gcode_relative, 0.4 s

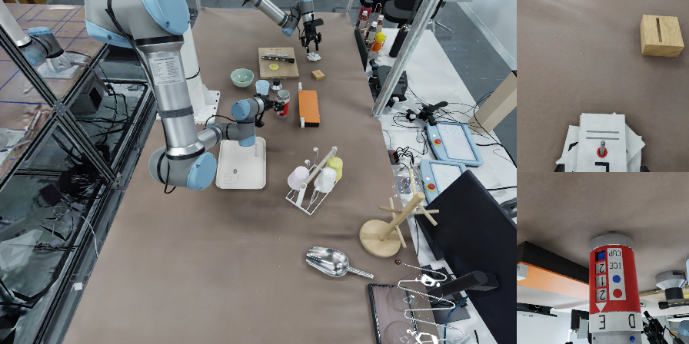R 441 -90 143, 49 76 -43, -84 54 1, 87. L 676 544 42, 25 -46 -85, -87 -48 1, 68. Camera 413 -1138 1000, -3 58 -81, 100 6 0

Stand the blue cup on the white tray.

T1 G91 G1 X0.0 Y0.0 Z0.0 A0.0 B0.0 C0.0 S87.6
T2 G91 G1 X-3.2 Y6.5 Z25.1 A0.0 B0.0 C0.0 S66.9
